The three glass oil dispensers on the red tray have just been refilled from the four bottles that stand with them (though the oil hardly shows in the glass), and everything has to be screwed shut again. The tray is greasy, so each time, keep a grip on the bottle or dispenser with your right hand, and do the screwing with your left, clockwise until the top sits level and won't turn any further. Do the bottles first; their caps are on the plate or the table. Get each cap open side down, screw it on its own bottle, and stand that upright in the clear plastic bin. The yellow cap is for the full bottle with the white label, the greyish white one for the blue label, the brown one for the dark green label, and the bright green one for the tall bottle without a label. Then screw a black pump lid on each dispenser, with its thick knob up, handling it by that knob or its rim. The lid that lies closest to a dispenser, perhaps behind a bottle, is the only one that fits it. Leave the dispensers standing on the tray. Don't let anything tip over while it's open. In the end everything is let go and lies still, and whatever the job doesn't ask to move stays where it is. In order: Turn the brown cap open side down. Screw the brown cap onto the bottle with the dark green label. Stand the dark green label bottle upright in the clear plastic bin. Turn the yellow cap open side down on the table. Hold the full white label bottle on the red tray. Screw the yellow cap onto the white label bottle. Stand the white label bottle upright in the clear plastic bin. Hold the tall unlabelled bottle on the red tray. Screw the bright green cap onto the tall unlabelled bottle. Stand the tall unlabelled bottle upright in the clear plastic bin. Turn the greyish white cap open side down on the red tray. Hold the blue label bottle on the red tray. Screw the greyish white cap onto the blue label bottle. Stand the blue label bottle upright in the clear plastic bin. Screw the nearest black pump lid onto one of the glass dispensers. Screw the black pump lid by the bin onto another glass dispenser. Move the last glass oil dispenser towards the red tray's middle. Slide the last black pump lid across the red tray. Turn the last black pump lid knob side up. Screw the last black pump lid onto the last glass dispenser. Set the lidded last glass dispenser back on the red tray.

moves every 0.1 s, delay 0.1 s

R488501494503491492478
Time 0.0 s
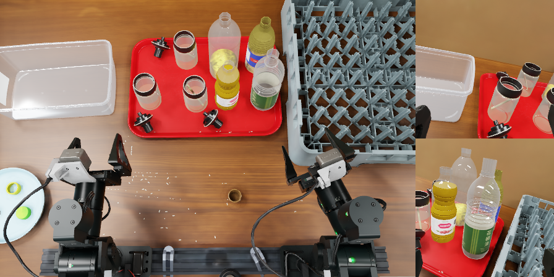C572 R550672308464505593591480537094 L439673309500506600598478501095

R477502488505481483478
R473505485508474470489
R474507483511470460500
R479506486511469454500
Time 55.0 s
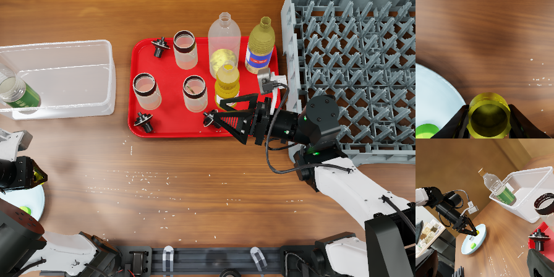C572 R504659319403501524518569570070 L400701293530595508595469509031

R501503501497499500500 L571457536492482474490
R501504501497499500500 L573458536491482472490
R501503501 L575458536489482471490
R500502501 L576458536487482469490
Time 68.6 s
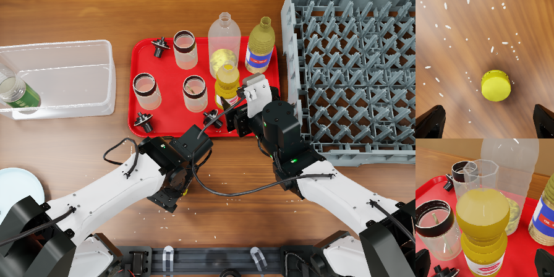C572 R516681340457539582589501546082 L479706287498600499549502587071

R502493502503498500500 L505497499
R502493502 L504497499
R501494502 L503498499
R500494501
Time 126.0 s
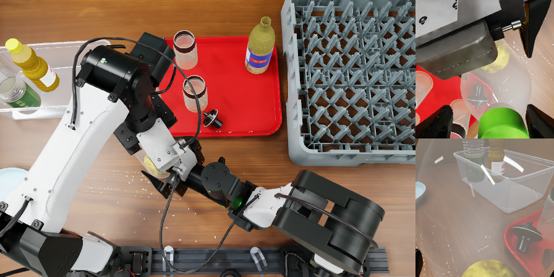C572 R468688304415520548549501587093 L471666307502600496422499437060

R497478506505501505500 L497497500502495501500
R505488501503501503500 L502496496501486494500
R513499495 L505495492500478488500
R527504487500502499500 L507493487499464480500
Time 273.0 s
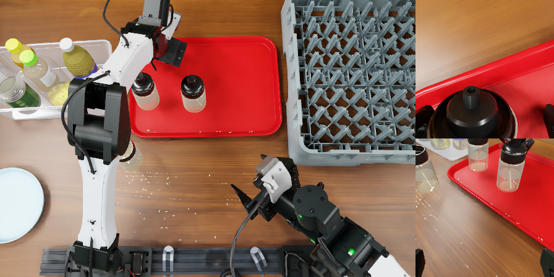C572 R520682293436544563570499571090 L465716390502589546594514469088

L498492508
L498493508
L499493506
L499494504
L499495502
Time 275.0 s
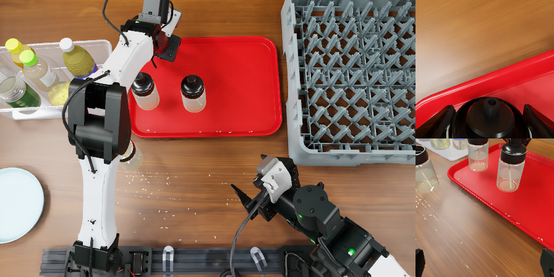C572 R520682293436544563570499571090 L465714391502588547594515469055

L500500500500500500460
L500500500500500500460
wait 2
L500494500
L501488500501501500490
L503474496502504500490
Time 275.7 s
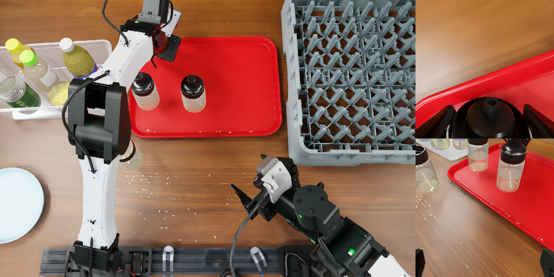C572 R520682293436544563570499571090 L465714391502588547594515469055

L505460492502507500490
L509440481503513499490
L513424474505519498490
L517418464505524498490
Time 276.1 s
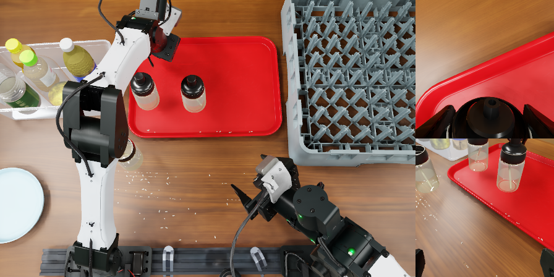C572 R520682293436544563570499571090 L465706388504589546591515462055

L519423455504528499490
L522431450502531500490
L524435447502534500490
L529444443502541500490
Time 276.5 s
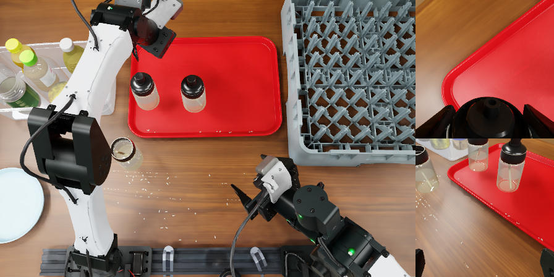C572 R520682293436544563570499571090 L468680375516587546579516441055

L533449440503546500490
L538466433503553500490
L543480429503559499490
L542504424501559499490
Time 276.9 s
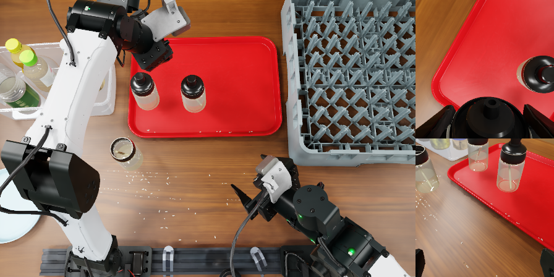C572 R520682293436544563570499571090 L474665357532588535548517414055

L539522424500557498490
L533540425499552498490
L528548428499548498490
L525551432500545497490
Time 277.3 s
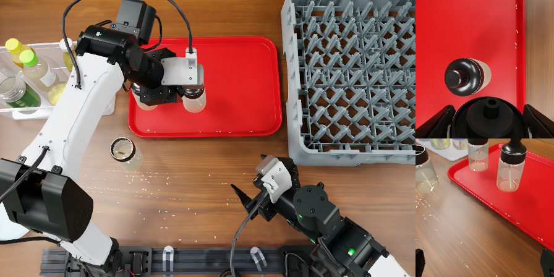C572 R520682293436544563570499571090 L483674335544589511497514401055

L523552434501543496490
L522553434500541496490
L520553433499540496490
L519550437498537497490
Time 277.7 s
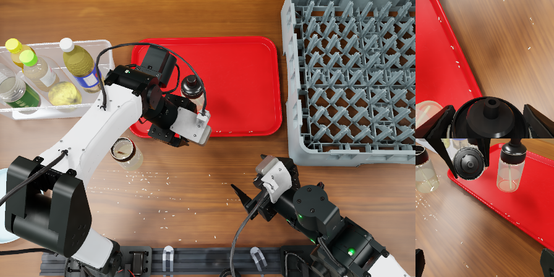C572 R520682293436544563570499571090 L489693316545589491457513411055

L518547441497533497490
L515541453497525497490
L511539460495518498490
L506532471494511499490
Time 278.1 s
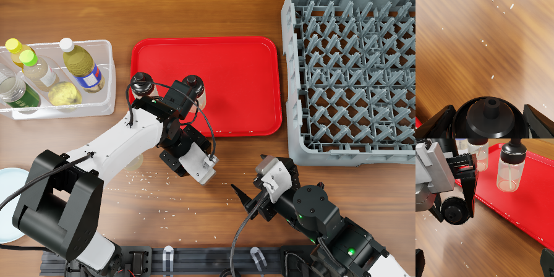C572 R520682293436544563570499571090 L495707302542589480432516429055

L504525478494506499490
L503518483494504499490
L502514483494503499490
L502511483494502499490
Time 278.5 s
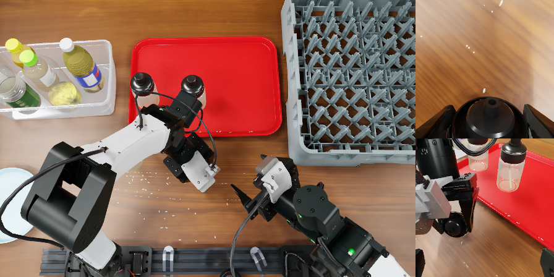C572 R520682293436544563570499571090 L496713300541589478428517433055

L502509483494502499490
L502508483494502500490
L502508483494502500490
L502508483494502500490
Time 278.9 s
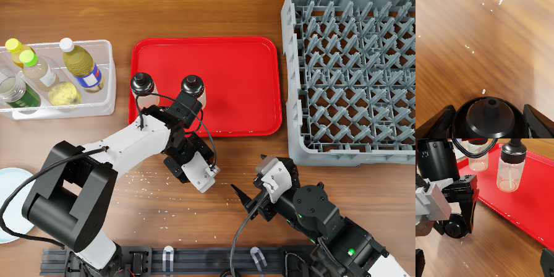C572 R520682293436544563570499571090 L496713300541588477427517433055

L501506487495501500490
L501503492497500499490
L501501496
hold
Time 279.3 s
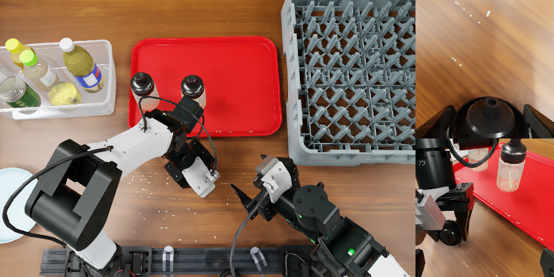C572 R520682293436544563570499571090 L496715297541587473426514434055

hold
hold
hold
L499500500500500501536
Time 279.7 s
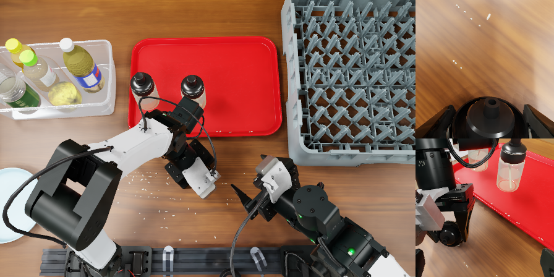C572 R520682293436544563570499571090 L497715296542587473427515434055

L499500500500500501536
L499500500500500501528
hold
hold
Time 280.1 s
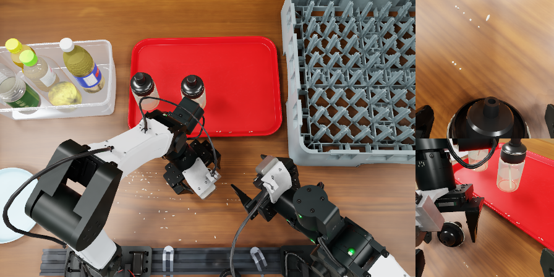C572 R520682293436544563570499571090 L497715296542587473426514434090

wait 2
L499500502
L499500502
L500500502
L500499503501501500500
R503501503499503500500 L496492506502499501500
R506502507499507500500 L493486510502497502500
R503510508496511498500 L480473519503486505500
